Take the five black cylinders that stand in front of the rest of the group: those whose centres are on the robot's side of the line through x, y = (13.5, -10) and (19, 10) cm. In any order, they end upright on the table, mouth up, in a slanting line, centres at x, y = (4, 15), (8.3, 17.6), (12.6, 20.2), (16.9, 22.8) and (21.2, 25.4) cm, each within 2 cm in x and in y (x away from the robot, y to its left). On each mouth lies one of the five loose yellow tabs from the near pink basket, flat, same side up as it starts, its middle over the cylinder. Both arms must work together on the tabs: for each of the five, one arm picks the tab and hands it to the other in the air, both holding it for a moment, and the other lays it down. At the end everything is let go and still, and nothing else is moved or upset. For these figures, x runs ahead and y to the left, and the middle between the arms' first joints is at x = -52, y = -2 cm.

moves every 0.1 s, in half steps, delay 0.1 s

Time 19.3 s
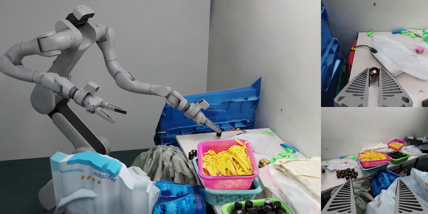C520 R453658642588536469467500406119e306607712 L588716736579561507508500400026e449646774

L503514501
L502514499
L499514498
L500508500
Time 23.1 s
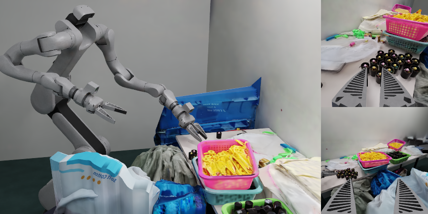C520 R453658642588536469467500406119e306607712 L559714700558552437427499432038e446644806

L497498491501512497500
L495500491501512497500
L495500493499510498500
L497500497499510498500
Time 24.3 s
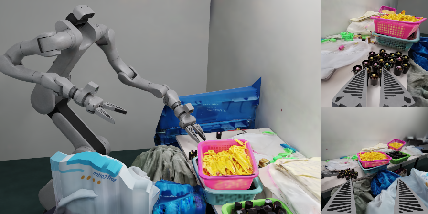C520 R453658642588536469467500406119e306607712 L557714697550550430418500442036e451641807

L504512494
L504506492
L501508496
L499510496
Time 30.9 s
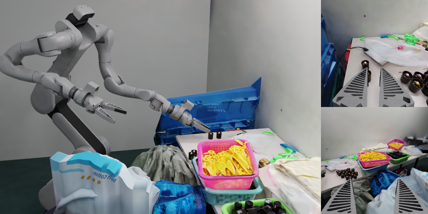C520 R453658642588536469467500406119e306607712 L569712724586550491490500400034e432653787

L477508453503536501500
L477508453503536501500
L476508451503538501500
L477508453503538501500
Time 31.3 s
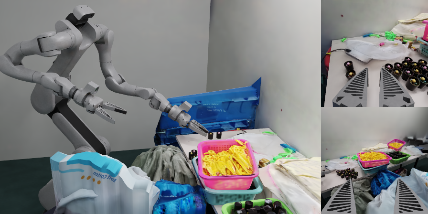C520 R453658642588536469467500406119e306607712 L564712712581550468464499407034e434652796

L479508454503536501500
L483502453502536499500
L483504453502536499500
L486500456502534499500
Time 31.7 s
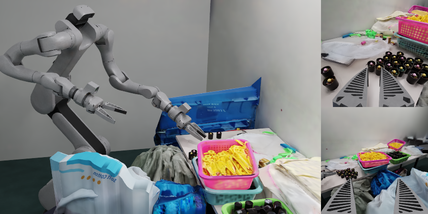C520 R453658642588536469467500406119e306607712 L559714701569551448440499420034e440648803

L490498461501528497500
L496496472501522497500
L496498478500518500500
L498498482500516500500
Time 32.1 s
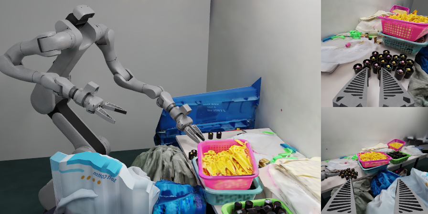C520 R453658642588536469467500406119e306607712 L556714694559551437427499432034e446645805

L498498484501512497500
L500498487501510497500
L498498488500510500500
L502498495
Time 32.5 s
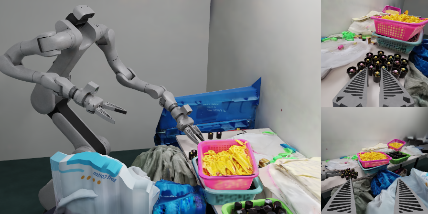C520 R453658642588536469467500406119e306607712 L555714691553551432422499438034e450643805

L502498493501504497500
L496500489501508497500
L496502489502510499500
L503500497
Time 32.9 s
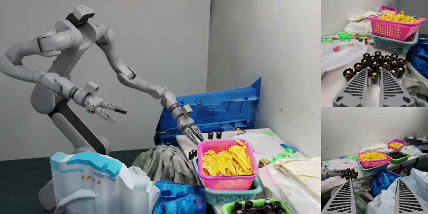C520 R453658642588536469467500406119e306607712 L554714689550551430419499442034e451642804

L504498501
hold
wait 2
L503504497
L504508494
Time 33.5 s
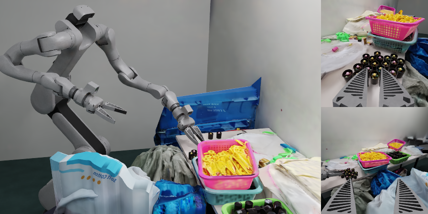C520 R453658642588536469467500406119e306607712 L555714689550551430418500442034e453642804

L506508494
L506508492
L504510492
L501510496
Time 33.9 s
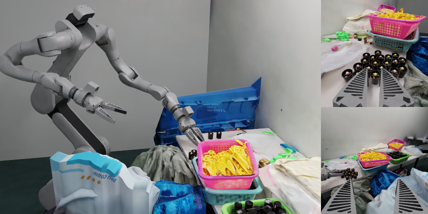C520 R453658642588536469467500406119e306607712 L556716688550551430419500442034e454641802

L499510498
L499512498
L499514496
L501508496
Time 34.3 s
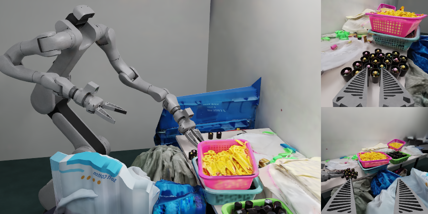C520 R453658642588536469467500406119e306607712 L556719688550551430419500442034e454641801

L501502496
hold
hold
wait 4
L500500500500500500484
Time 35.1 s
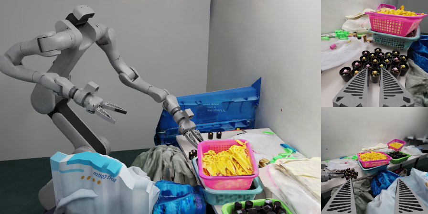C520 R453658642588536469467500406119e306607712 L556719687550551430418500442034e454641800

L500500500500500500484
L500500500499500498493
L500500500500500500494
L499502503500500500494
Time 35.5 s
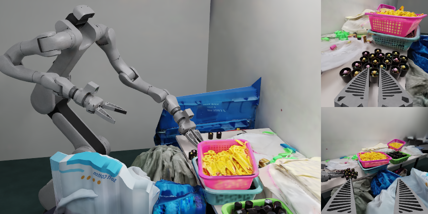C520 R453658642588536469467500406119e306607712 L556719687550550430418500442025e454641801

L499480503500500500504
L499458503
L502448512500494500500
L501450521501490502500
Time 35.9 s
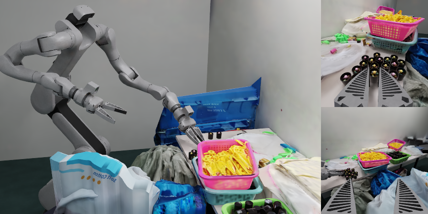C520 R453658642588536469467500406119e306607712 L556711687551550430419501441025e453642803

L499472534501484502500
L504494545501476502500
L501512555501470502500
L498514560499466503500
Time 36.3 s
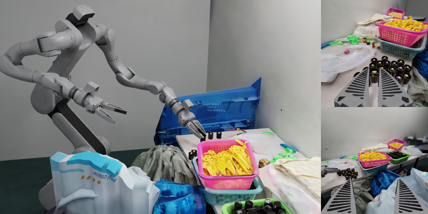C520 R453658642588536469467500406119e306607712 L559706696562550439430502429025e446645806

L498518565499462503500
L498518565499462503500
L499516562499464503500
L502516565499464503500
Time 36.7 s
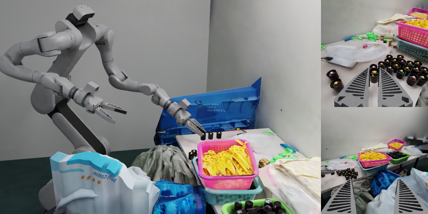C520 R453658642588536469467500406119e306607712 L560708710576550458451501413025e435650803

L502516565501462502500
L504512564501462502500e455520457
L505508560498464501500
L503508550498468501500
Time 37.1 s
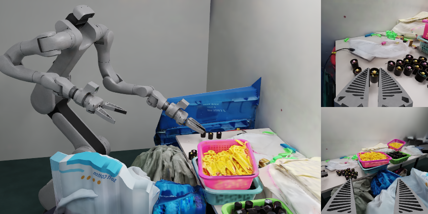C520 R453658642588536469467500406119e306607712 L562710723584550480476501403025e427653797

L501508533498480501500
L502514523498486501500
L502522525500488500500
L501522521500490500500
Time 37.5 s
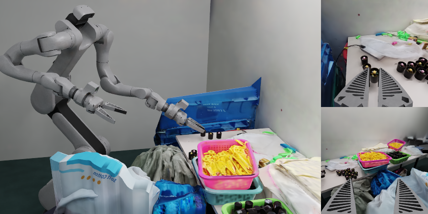C520 R453658642588536469467500406119e306607712 L562714728585551489488500401025e425655792

L504512518500492500500
L504510511
L505510507
L504510505
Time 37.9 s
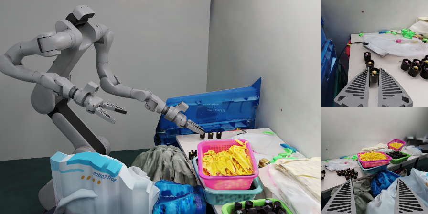C520 R453658642588536469467500406119e306607712 L562717730585551492491500400025e425655791

L504508505
L503510503
L503510503
L503504503
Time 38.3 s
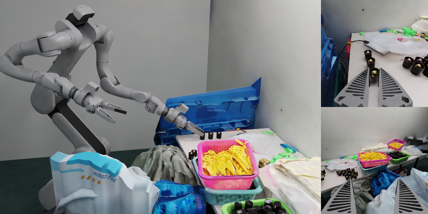C520 R453658642588536469467500406119e306607712 L563719731586551492491500400025e425655791

hold
hold
hold
L501500502500498500514
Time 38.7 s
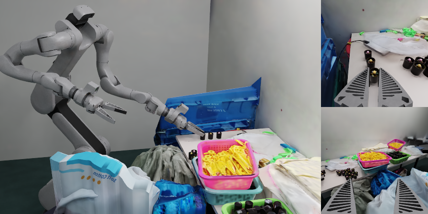C520 R453658642588536469467500406119e306607712 L563719731586551492491500400025e425655790

L501500502500498500513
L501500502500500500508
hold
hold
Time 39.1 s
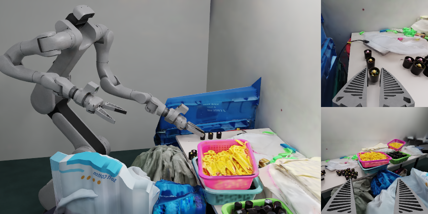C520 R453658642588536469467500406119e306607712 L563720731586551493491500400035e425655790

hold
L491480499
L480462497500502500500
L472470487503512501500
L470482475503520503500
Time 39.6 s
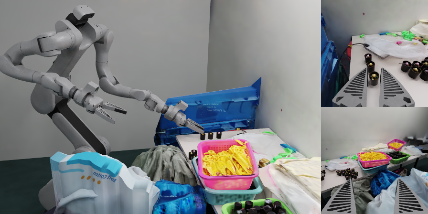C520 R453658642588536469467500406119e306607712 L561712730586550490489500401035e423655793

L472496463505528507500
L474502452507534508500
L478504451506536506500
L482500449506536504500
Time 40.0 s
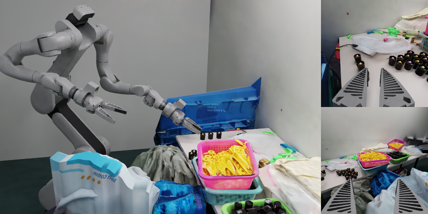C520 R453658642588536469467500406119e306607712 L556712721580554473467503406035e426653800

L482500451506536506500
L482500449506538506500
L484498450506538506500
L485498452508536506500
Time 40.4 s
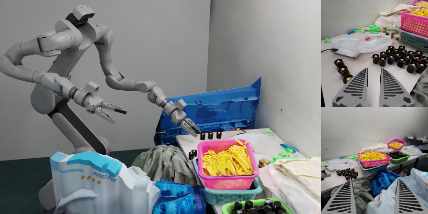C520 R453658642588536469467500406119e306607712 L552711709568558455442504418035e435649807

L486500454508536506500
L486500454506536506500
L488498455506536504500
L488498455506536504500
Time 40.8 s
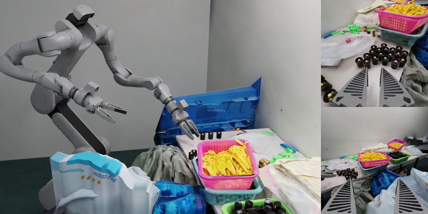C520 R453658642588536469467500406119e306607712 L547712698551563442423504437035e448642809

L492494454506536504500
L496490453506536504500
L498488454505536502500
L501486455505534502500
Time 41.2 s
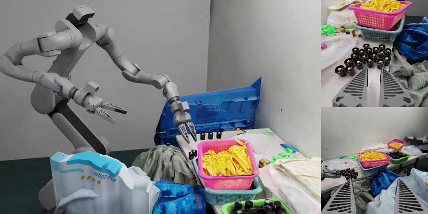C520 R453658642588536469467500406119e306607712 L542712688531567433408502460035e462634806

L500486453505534502500
L500484453505534502500
L506484468502520499500
L509488471500512500500
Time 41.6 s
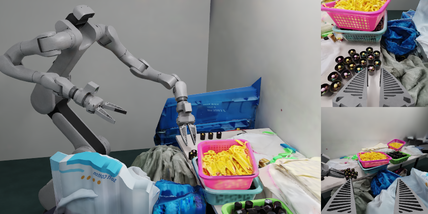C520 R453658642588536469467500406119e306607712 L542711680515570430402502481035e473625798

L495504468501514502500
L497500467501514502500
L497498473500510500500
L501500480
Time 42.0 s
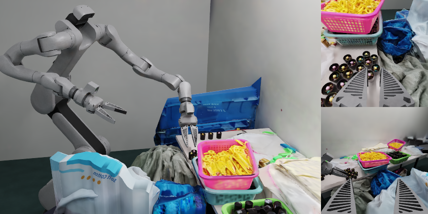C520 R453658642588536469467500406119e306607712 L541712675508571430401501489035e476622792

L498506484
L497508486
L497508486
L500508487500502500500
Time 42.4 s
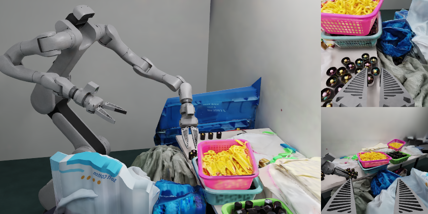C520 R453658642588536469467500406119e306607712 L540713673508571430401500490035e477621788

L500506487
L499502492
L496500495
hold
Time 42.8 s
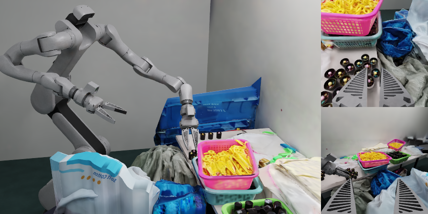C520 R453658642588536469467500406119e306607712 L541714671507571430401500490035e478621786

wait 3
L498506494
L499508492
L499508490503502501500
L500508489
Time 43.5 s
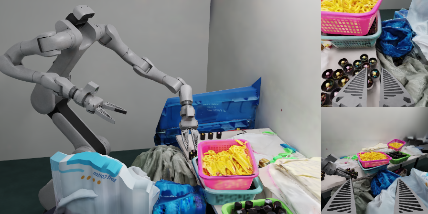C520 R453658642588536469467500406119e306607712 L540716670507572431400500491035e478621784

L501502491
L501504496
L499510498
L500512500
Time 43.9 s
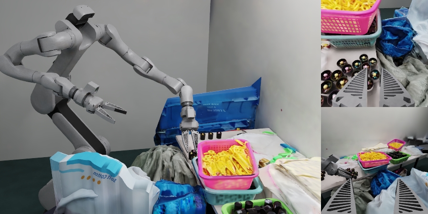C520 R453658642588536469467500406119e306607712 L540717669506572431400500491035e478620782

L500512500
L500508500
hold
hold
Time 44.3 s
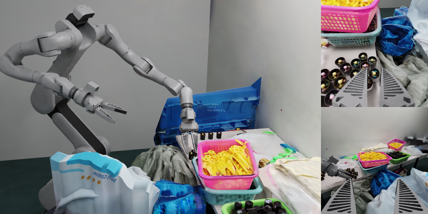C520 R453658642588536469467500406119e306607712 L540719669506572431400500491035e478620781

hold
hold
R500500500500500500471 L500500500500500500482
R500500500500500500471 L500500500500500500482
R500500500500500500489 L500500500500500500492
